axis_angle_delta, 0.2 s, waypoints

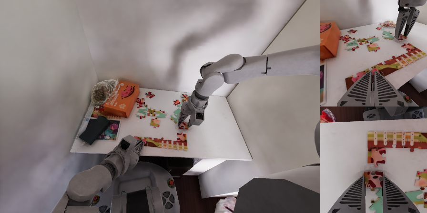R 371 -280 30, 1 0 -100, 24 97 0, 48. L 302 -35 18, 59 -50 -64, -65 -76 0, 5. Base. Head -14 52. Camera 53 9 625, 59 -23 -77, -19 -97 15

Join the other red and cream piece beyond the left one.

right position: -0.1 0.1 0.0; rotation: 0.46 0.87 0.18 0.2; gripper: 4.5
left position: 0.0 0.0 0.0; rotation: -0.37 -0.93 -0.04 0.1; gripper: 0.6
base: 0.0 0.0 0.0
